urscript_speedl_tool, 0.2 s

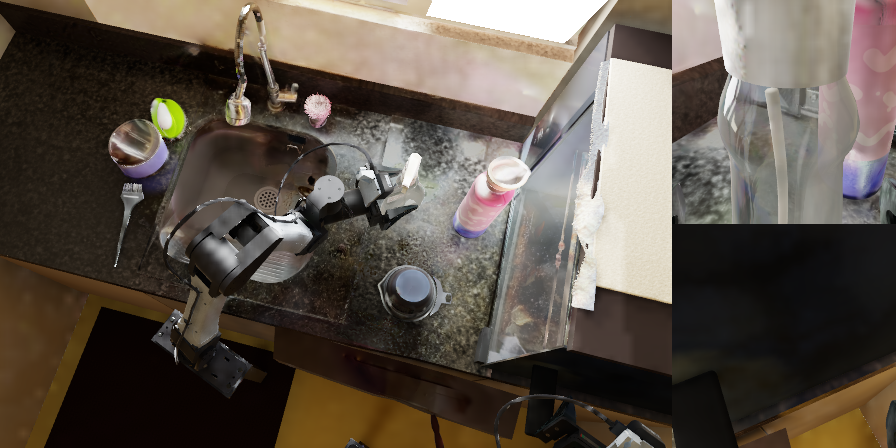R 389 820 -32, 46 57 68, 81 4 -59, 98. L 142 987 420, 95 7 30, 31 -1 -95, 83. Camera 1118, 0 94 33, 100 0 0

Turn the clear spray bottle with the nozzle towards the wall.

speedl(in_tool([0.000, 0.000, 0.000, 0.00, 0.00, 0.00]), a=5) # right
rq_move(0) # right
speedl(in_tool([-0.001, 0.000, 0.000, 0.00, 0.03, 0.03]), a=5) # left
rq_move(147) # left
